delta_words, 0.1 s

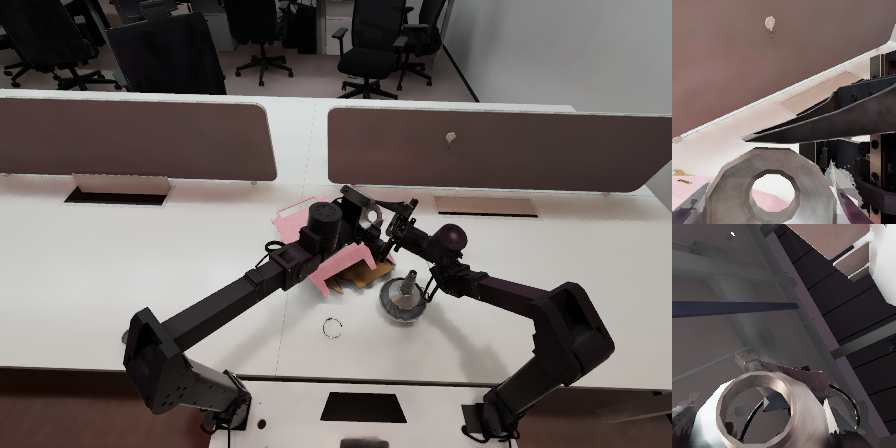R 86 526 462, -88 -22 42, -43 76 -49, 69. L 86 525 463, 64 26 72, 75 0 -67, 64. Camera 817, 1 77 64, 100 -2 0

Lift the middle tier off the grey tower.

R right 0 tipaway 0 open 16 L left 1 tipaway 0 close 10
